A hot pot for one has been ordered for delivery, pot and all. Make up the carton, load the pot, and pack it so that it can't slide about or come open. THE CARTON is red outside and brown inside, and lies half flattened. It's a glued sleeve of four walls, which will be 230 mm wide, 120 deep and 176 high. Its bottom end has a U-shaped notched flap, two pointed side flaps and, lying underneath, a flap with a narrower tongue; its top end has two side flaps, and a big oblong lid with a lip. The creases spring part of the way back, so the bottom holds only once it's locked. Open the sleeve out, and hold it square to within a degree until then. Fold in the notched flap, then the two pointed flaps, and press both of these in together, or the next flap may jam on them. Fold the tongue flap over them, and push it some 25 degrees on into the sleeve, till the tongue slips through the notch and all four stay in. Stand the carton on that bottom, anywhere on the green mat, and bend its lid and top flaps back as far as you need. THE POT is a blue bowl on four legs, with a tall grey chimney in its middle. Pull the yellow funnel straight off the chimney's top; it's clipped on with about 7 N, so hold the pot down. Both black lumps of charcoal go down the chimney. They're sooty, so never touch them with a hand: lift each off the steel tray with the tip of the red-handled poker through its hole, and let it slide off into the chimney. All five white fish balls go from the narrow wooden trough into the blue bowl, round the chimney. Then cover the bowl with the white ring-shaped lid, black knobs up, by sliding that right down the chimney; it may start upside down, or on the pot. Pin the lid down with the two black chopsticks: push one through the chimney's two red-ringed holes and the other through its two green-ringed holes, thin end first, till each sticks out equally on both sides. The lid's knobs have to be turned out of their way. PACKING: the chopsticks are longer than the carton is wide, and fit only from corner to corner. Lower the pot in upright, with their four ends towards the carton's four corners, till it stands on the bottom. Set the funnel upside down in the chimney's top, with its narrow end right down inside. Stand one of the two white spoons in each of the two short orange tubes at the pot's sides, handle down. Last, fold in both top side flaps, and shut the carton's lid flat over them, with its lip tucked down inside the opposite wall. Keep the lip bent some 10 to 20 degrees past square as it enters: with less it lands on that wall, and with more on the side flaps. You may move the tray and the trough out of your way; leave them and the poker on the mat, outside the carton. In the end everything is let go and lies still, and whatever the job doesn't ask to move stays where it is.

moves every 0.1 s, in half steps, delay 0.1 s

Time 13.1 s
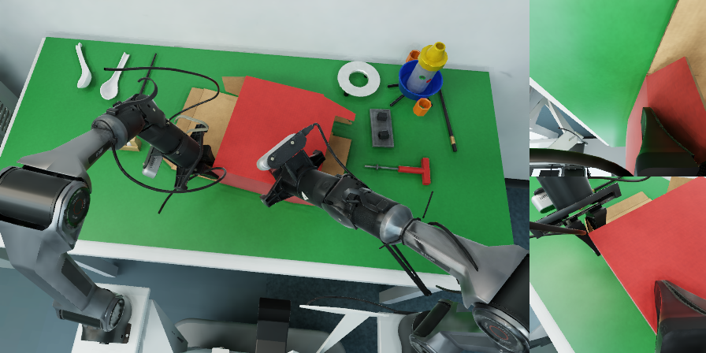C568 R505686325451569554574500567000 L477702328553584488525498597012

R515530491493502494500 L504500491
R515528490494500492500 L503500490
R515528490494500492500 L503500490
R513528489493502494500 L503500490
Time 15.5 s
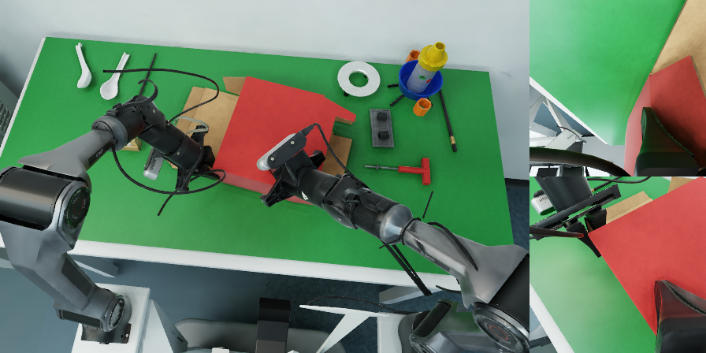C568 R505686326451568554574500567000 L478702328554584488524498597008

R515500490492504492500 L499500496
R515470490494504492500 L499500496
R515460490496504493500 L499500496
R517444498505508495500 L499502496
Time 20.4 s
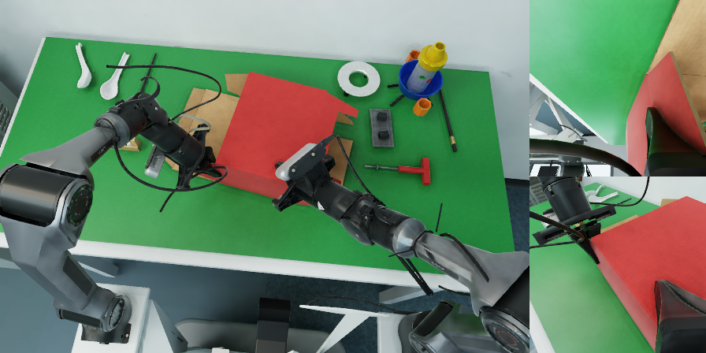C568 R509685326442552563574501567000 L478702328553584486524501597003

R513542483490502489500 L498502499500500500514
R513542483490502489500 L498502499500500500510
R511542480490500491500 L506498500501502496506
R511542480490500489500 L514484510508504492500
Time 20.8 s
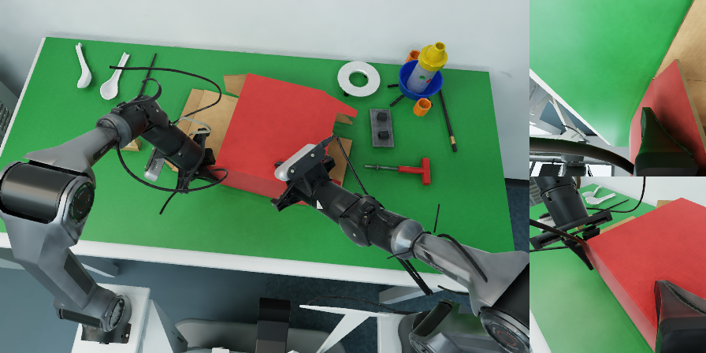C568 R509685326444552564575500566000 L478704326552584483525504597013

R511542480488500491500 L515482512508504492500
R511542480488500491500 L522478512509504488500
R511540480488498491500 L526476513510506486500
R511540480488498491500 L526476513510506486500
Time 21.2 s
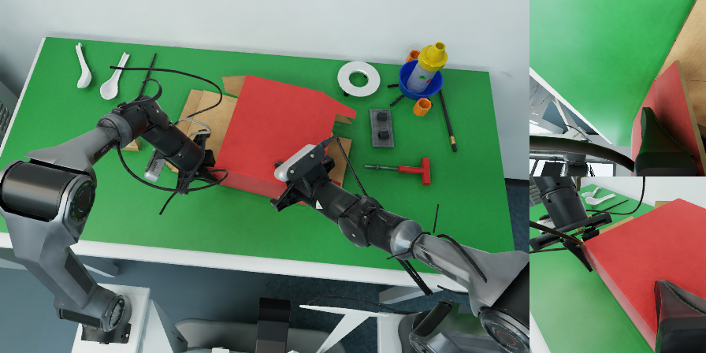C568 R509685326444551565576500565000 L478704325553583481526505596013

R511542480488498491500 L523476516511504489500
R511540480489500489500 L520476518511502490500
R513540481490500489500 L518476519510500492500
R513540481490498489500 L518476519510500492500
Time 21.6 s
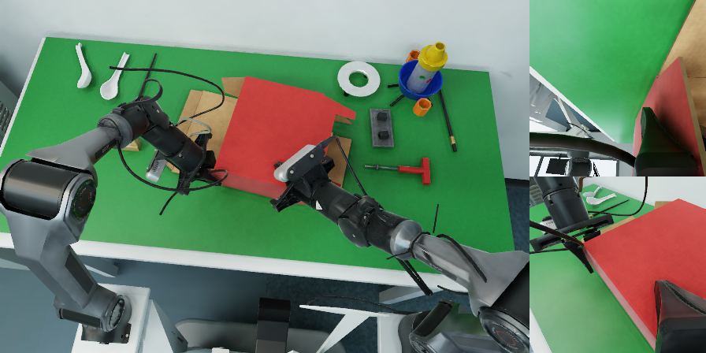C568 R509685326444551565576500565000 L479704325554582480528505596013

R513540481488500491500 L518476519512500493500
R513540481488500491500 L518476519512500493500
R513540481488500491500 L518476519512500493500
R513540481488498491500 L518476519512500493500
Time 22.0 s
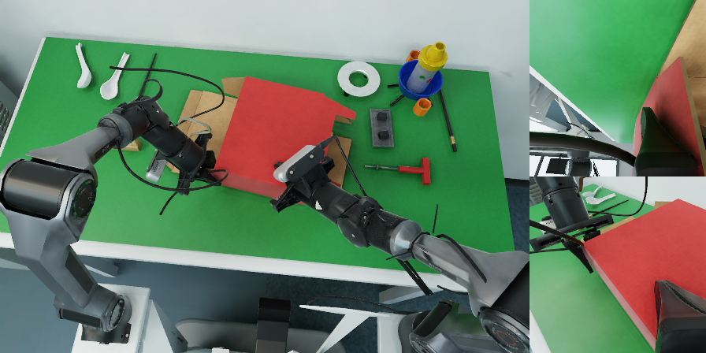C568 R509685326444551565576500565000 L479704325554582480528505596013

R513540481488498491500 L518476519512500493500
R513540481488500491500 L518476519512500493500
R513540481489500489500 L516478519510500492500
R513540481489500489500 L512480518510500494500
R513540481489500489500 L507486514509498496500
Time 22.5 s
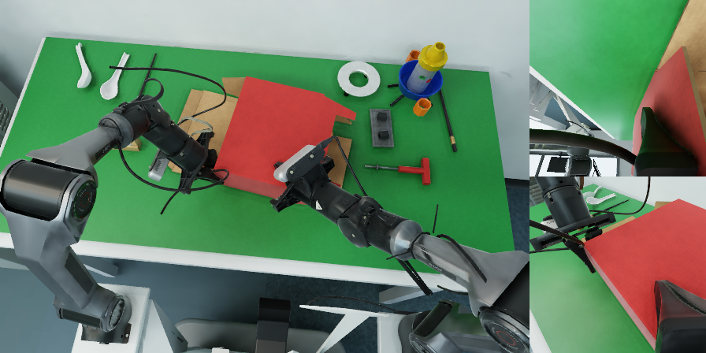C568 R509685326444551565576500565000 L480703325555581480529503596013

R511540480488498491500 L503490513507498498500
R511540480488498491500 L503490513507498498500
R511540480488498491500 L501492513506498500500
R511540480489498489500 L501492511
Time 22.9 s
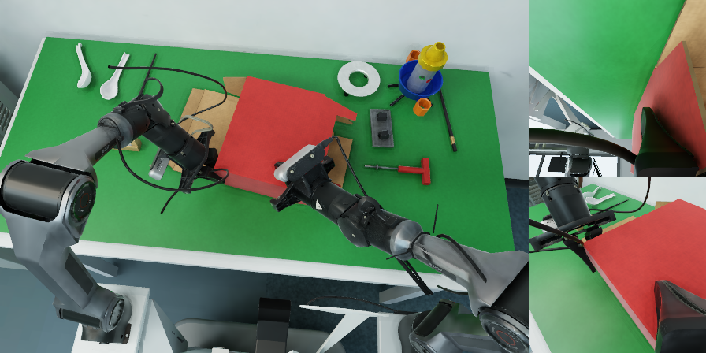C568 R509685326444551565576500565000 L481703326556581481529502596013

R511540480489498489500 L501492511
R511540480490498489500 L501494511
R511540480489498489500 L501494513
R511540480488498491500 L501494513
R511540480488498491500 L501494513
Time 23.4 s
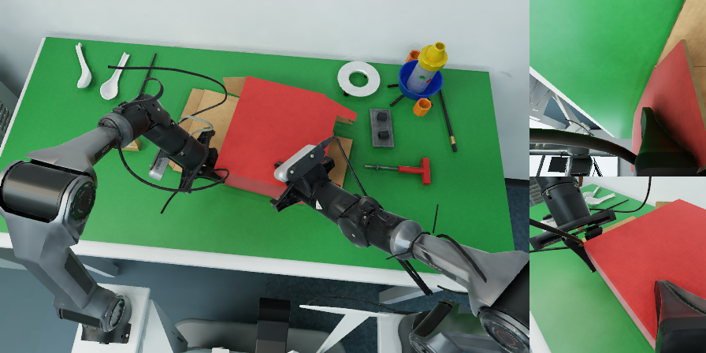C568 R509685326444551565576500565000 L481702326556581481529502596013

R511540480488500491500 L501494513
R511540480490498489500 L501494513
R511540480489498489500 L501494513
R511540480488498491500 L501494511
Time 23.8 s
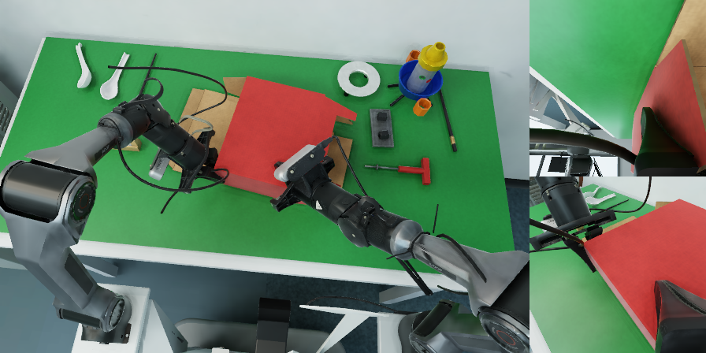C568 R509685326444551565576500565000 L481702326556581481529502596013

R511540480488500491500 L501496511
R511540480488500491500 L500496508
R513540481489500489500 L500498506
R511540480489498489500 L500498506
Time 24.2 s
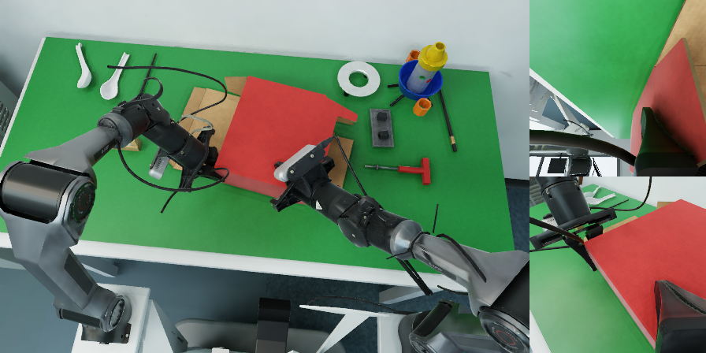C568 R509685326444551565576500565000 L481702326556581482529501596013

R511540480489498489500 L500498506
R511540480488498491500 L500498506
R511540480488498491500 L500498506502498499488
R513540481488496491500 L500498506502498499488
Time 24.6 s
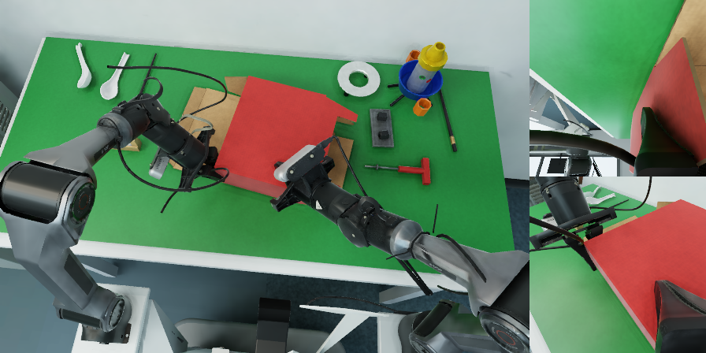C568 R509685326444551565576500565000 L481702327556581483529500596009

R514510479488496491500
R516482479486496490500
R515474481489498489500
R518458496499500498500 L494502492496490501500
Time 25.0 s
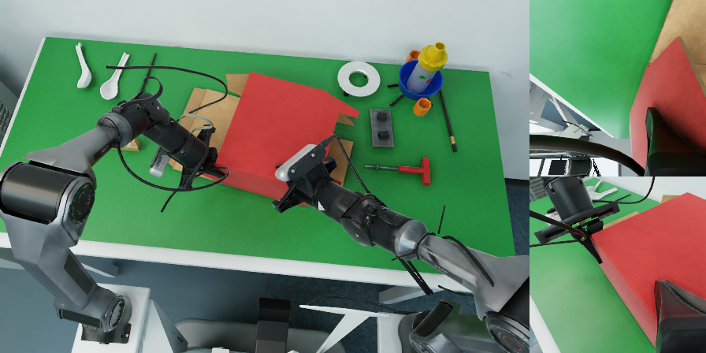C568 R510685325444556561575501566000 L481701327557581484529498596003

R520444510509502506500 L489502487493484502499
R533468525517498515500 L484504475493480502499
R544496538522496520500 L480506468493478502499
R549510540512488516500 L479508472494480500499
